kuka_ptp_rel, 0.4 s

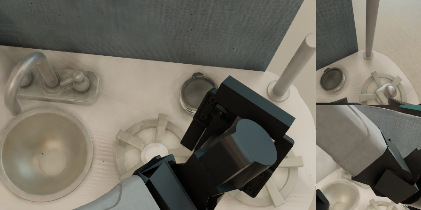R joints -55 69 25 2 -16 -16, 199 -221 104, 64 -43 -64, -54 -84 2, 74. Camera 13 -119 823, 32 2 -95, 7 -100 0

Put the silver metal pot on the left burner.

PTP_REL {A1 9.73, A2 0.50, A3 1.32, A4 -2.79, A5 1.16, A6 0.74}
